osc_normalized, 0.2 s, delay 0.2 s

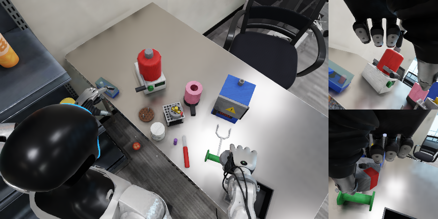R 205 -338 127, 7 27 -96, -99 17 -2, 50, tips 7 -71 140, 7 -140 137, 15 -88 86, 26 -92 78, 38 -100 70. L 287 99 137, 33 -79 -52, 91 12 39, 71, tips -4 61 132, -4 156 129, 11 95 81, 26 99 78, 41 102 69. Camera 1 -184 781, 43 13 -89, 28 -96 0

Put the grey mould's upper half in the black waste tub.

[-0.103, -0.143, -0.030, 0.002, -0.008, -0.073, 0.20, 0.000, 0.000, 0.000, 0.000, 0.000, 0.000, 0.000, 0.000, 0.000, 0.000, 0.000, 0.000, 0.000, 0.000, 0.000, 0.000, 0.000, 0.000, 0.000, 0.000, 0.000, -0.62, 0.000, 0.000, 0.000, 0.000, 0.000, 0.000, 0.000, 0.000, 0.000, 0.000, 0.000, 0.000, 0.000, 0.000, 0.000]
